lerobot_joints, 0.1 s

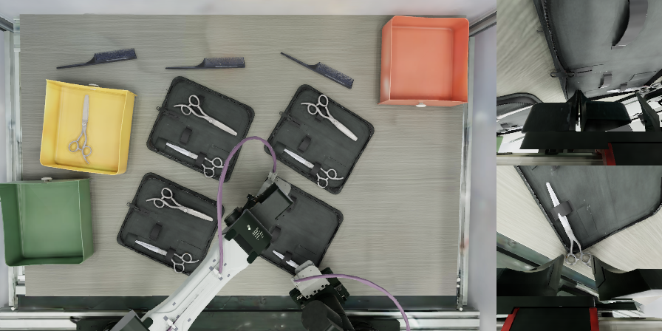R joints 47 55 22 -33 8 9, 133 -190 26, 38 20 -90, 58 -81 7, 56. L joints -47 133 105 -59 11 -18, 263 -34 16, -11 -18 -98, -46 -86 21, 0. Camera 450 -5 844, -3 -2 -100, 1 -100 2
{"right_j1.pos": 46.9, "right_j2.pos": 54.6, "right_j3.pos": 22.2, "right_j4.pos": -32.8, "right_j5.pos": 8.2, "right_j6.pos": 8.6, "right_grip.pos": 60, "left_j1.pos": -47.4, "left_j2.pos": 133.4, "left_j3.pos": 105.3, "left_j4.pos": -58.6, "left_j5.pos": 10.7, "left_j6.pos": -18.4, "left_grip.pos": 0}

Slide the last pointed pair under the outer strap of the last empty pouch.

{"right_j1.pos": 47.2, "right_j2.pos": 60.1, "right_j3.pos": 25.3, "right_j4.pos": -32.7, "right_j5.pos": 8.7, "right_j6.pos": 9.3, "right_grip.pos": 54, "left_j1.pos": -47.7, "left_j2.pos": 134.7, "left_j3.pos": 104.9, "left_j4.pos": -57.6, "left_j5.pos": 10.6, "left_j6.pos": -18.8, "left_grip.pos": 0}
